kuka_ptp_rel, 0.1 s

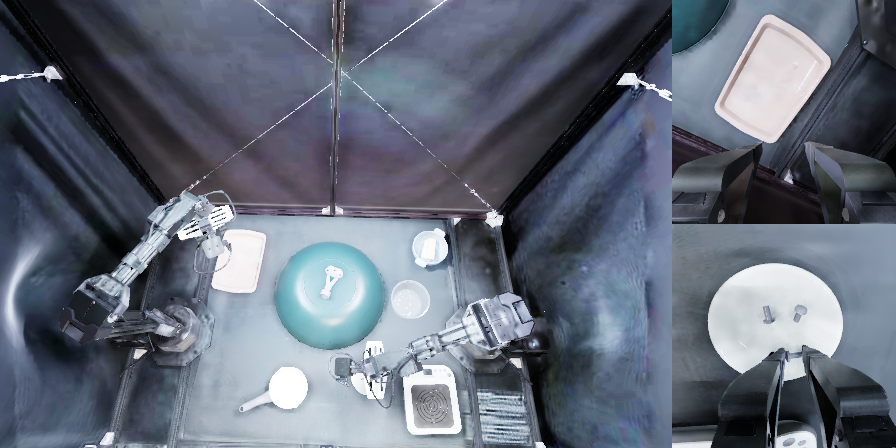R joints 17 12 26 0 52 19, -108 -133 19, 1 -2 -100, 100 -2 1, 12. L joints 63 -17 22 0 84 123, 244 350 207, 2 0 -100, -48 88 -1, 35. Camera -213 4 1236, 44 -1 -90, 2 -100 2

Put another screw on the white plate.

R: PTP_REL {A1 0.03, A2 -0.01, A3 0.14, A4 -0.19, A5 -0.19, A6 0.47}
R: GRIP(24.0)
L: GRIP(35.9)
